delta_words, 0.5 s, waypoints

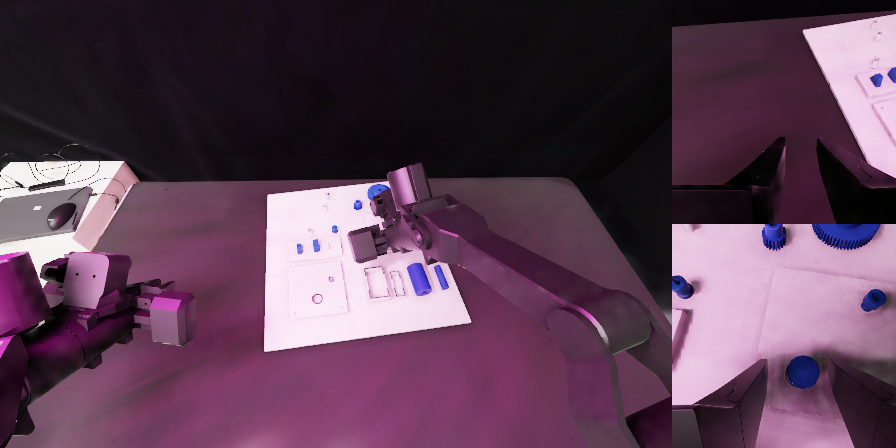R 93 507 347, -18 83 53, 95 0 31, 37. L -268 387 181, 10 64 76, 99 0 -14, 20. Camera 548, -2 80 60, 100 3 0

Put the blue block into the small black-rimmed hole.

R up 1 away 1 tipaway 0 close 33 L right 0 open 1
